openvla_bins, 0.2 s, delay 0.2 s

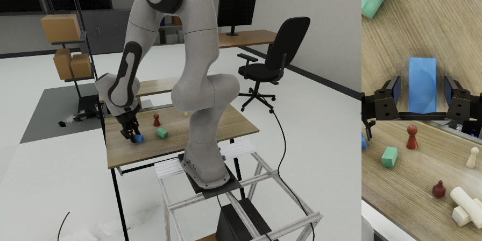R -227 81 1006, 33 81 48, -17 56 -81, 48. Camera 663, 0 -82 -57

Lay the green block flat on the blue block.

132 115 122 128 132 131 199
